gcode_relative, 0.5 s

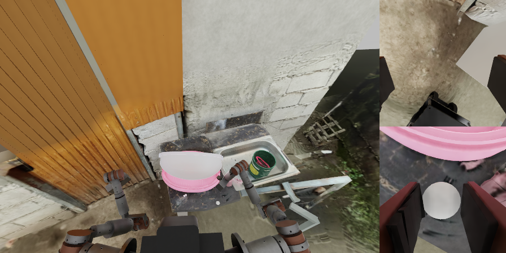R 443 -259 100, 15 17 -97, 72 -70 -1, 28. L 455 456 124, 27 2 -96, 62 -77 15, 72. Camera -87 -40 1275, 70 -1 -72, -3 -100 -3

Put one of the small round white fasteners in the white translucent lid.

T1 G91 G1 X57.0 Y98.4 Z48.8 A2.8 B-2.3 C2.5 S15.3
